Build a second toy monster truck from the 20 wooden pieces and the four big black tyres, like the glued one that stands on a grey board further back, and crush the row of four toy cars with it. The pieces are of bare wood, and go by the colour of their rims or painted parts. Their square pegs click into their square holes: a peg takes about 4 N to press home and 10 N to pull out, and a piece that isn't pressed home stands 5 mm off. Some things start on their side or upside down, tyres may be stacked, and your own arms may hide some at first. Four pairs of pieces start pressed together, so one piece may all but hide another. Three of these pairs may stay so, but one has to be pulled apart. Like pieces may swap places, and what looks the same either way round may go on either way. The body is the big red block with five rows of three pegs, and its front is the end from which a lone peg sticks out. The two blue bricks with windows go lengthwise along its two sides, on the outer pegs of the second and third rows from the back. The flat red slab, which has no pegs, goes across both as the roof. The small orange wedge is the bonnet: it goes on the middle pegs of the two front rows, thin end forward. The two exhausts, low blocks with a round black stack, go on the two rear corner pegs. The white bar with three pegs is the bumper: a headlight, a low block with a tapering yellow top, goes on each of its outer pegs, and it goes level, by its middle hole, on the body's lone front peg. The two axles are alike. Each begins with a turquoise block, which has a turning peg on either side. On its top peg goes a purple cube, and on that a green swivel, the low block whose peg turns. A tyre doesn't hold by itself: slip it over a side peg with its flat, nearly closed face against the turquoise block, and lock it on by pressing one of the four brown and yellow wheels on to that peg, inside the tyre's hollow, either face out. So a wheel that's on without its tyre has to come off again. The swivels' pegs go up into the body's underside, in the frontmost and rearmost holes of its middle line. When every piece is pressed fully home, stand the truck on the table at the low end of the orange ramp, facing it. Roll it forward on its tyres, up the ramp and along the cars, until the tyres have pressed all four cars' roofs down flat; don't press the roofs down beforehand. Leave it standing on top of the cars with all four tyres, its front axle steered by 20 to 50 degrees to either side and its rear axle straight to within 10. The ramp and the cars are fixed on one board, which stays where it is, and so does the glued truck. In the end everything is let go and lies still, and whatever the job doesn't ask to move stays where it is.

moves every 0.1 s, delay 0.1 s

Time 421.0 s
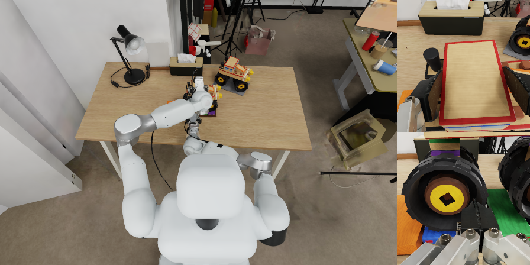C557 R489780471503521598600500497000e569751357 L494747484492557582600500510063e425696371

R507500503500489500500
R504499503500487500500
R499499502500491499500
R492499500500496499500
R491500489
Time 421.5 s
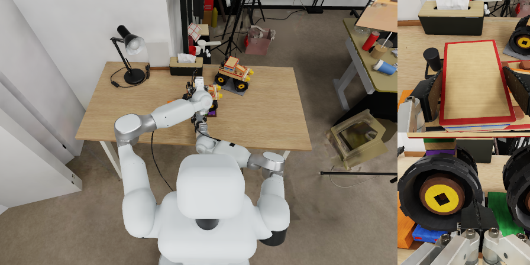C557 R492780472487520597599500514000e581749355 L494747484492557582600500510063e425696371

R494501480
R510502479499501500500
R525503483499503500500
R537502492500505500500e522507484
R539501498500506500500e520508484
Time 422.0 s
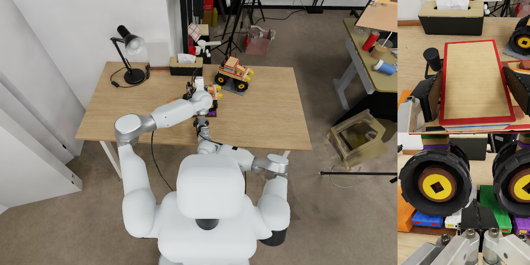C557 R497780465489521597599500511000e587749352 L494747484492557582600500510063e425696371

R542501500499507500500
R541500501500506500500
R530500508500504500500
R519500515500503500500
R508499519e494503502
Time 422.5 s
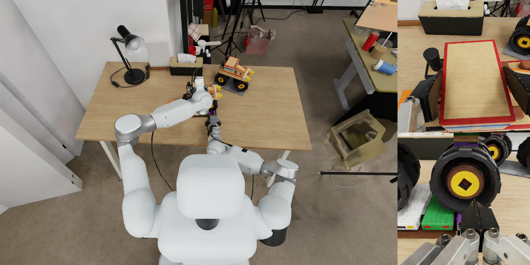C557 R516780467499521598600499501000e595750347 L494747484492557582600500510063e425696371

R502499520e491503503
R505501513
R511501508
R514500506499498500500
R514500504500495500500
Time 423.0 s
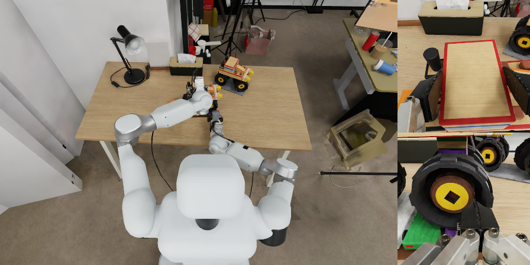C557 R520780474499521598600500501000e595750347 L494747484492557582600500510063e425696371

R511499505500490500500
R507499505500485500500
R508498506500484499500
R509500507500485499500
R509500508500485500500e515492492
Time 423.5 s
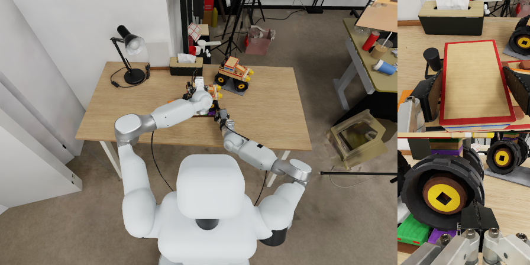C557 R523780476476521595597500524000e606744343 L494747484492557582600500510063e425696371

R509500509500485500500e511493494
R510500510500486499500
R510500511500486499500
R510499511500486500500
R510501511500487500500
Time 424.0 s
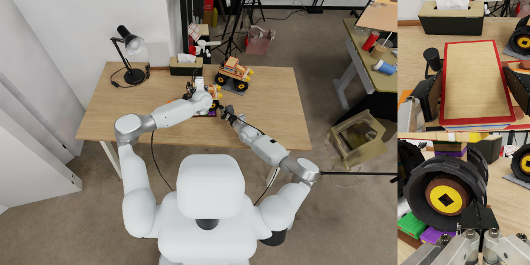C557 R524780479449521584585500552000e610740342 L494747484492557582600500510063e425696371

R509501511500488499500
R505501510500488499500
R502500506500492500500
R500501502500495500500
R500501491
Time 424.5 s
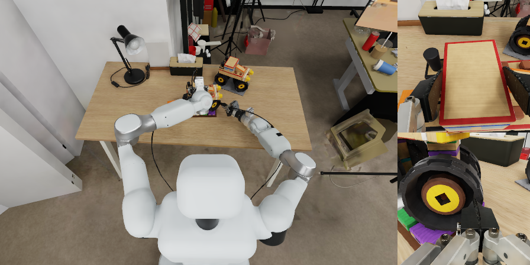C557 R527780482434521572573500568000e608737346 L494747484492557582600500510063e425696371

R503501485
R499500478500503500500
R492499473500506500500
R473497471500506501500e512511480
R463496474500508501500e503515486
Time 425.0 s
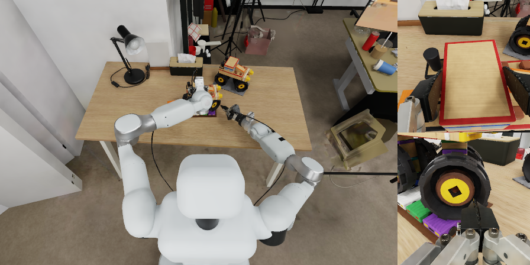C557 R527779475439520576578499563000e613738341 L494747484492557582600500510063e425696371

R459493475500509502500
R458493475500508501500
R458494476501508501500
R459494476501508501500
R459497475500508501500
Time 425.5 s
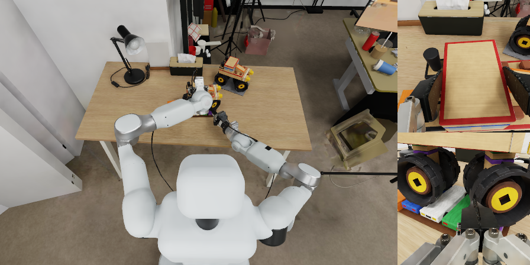C557 R511776465454519587588498547000e611745338 L494747484492557582600500510063e425696371

R460495476500509501500e474526503
R460495476500509502500e469528503
R461495477500509502500
R476497486500505501500
R488500493
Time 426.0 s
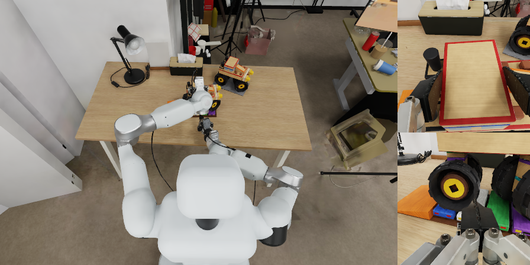C557 R494773455470517594595500531000e599755340 L494747484492557582600500510063e425696371

R501502500
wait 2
L500499500
L501498500
L500498500500500500523
L500498500500500500523
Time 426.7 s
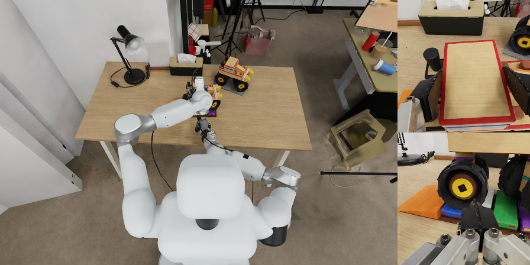C557 R493773454470517594595500530000e597756340 L494747483492557582600500510064e425696371

L501497501501500500519
L500497501501500500506
L500496501
L500497501
L500497501
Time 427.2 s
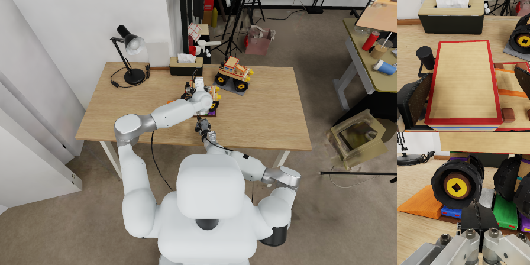C557 R493774454470517594595500530000e597756340 L494748483492557582600500510085e424696371

L500497501
L501496497
L501495494
L501490488
L501486483
L497479479
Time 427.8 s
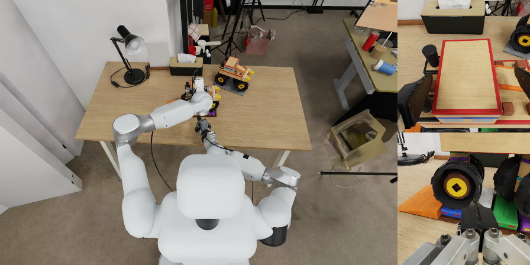C557 R493774454470517594595500530000e597756340 L493745480491557582599501510085e422695370

L492477478
L486474478
L485474478
L484474478
L484475479
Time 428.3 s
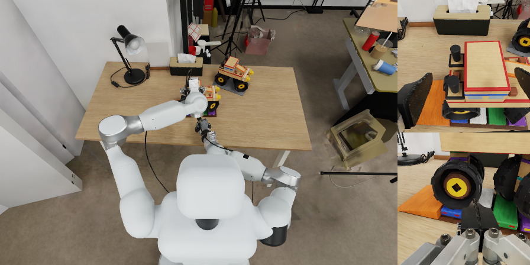C557 R493774454470517594595500530000e597756340 L486734469491557582599501510085e413690366

L492484487
L500493495
L502499498
L501499500
hold
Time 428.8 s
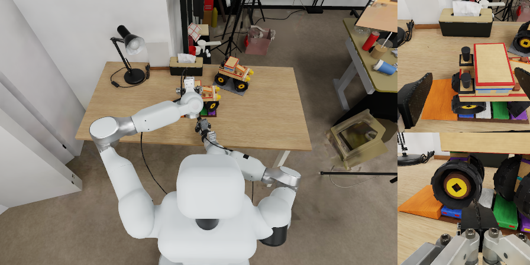C557 R493774454470517594595500530000e597756340 L483729465492557582600500510085e408688363

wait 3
R501499497500500500514
R503497494500500500508
R507492486500499500523
R510489481500499500518
R511487478500500500533
R510486477500500501524
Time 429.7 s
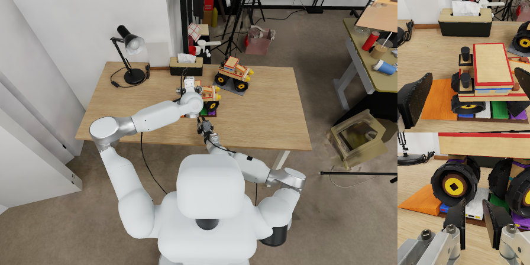C557 R497771448470517594595499531026e602755337 L483729465492557582600500510085e408688363

R511486477500500501534
R512486477500500501524
R511485477500499501535
R511485477500499500524e515499483
R506490486500500500515e507502488
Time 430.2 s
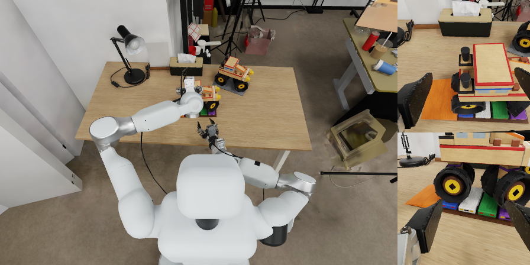C557 R503764437470518594595499531076e610752331 L483729465492557582600500510085e408688363

R501496495
hold
hold
hold
hold
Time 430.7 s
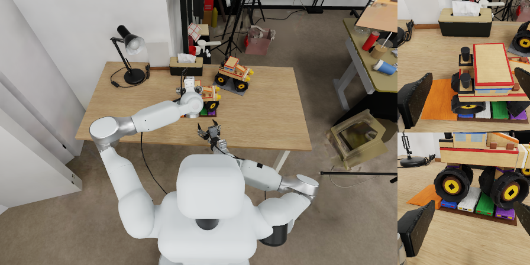C557 R504763435470518594595499531085e612752329 L483729465492557582600500510085e408688363

hold
hold
hold
hold
hold
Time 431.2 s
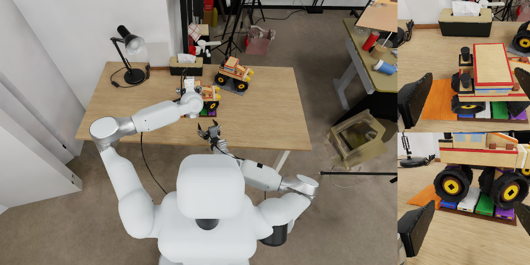C557 R504763435470518594595499530085e612753329 L483729465492557582600500510085e408688363

hold
hold
hold
hold
hold
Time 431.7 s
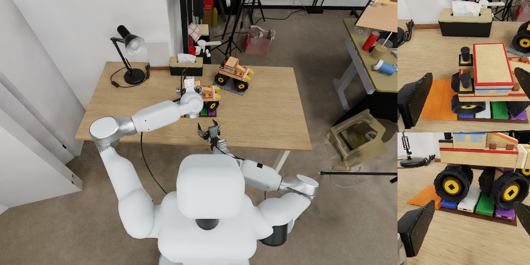C557 R504763435470518594595499530085e612753329 L483729465492557582600500510085e408688363

done
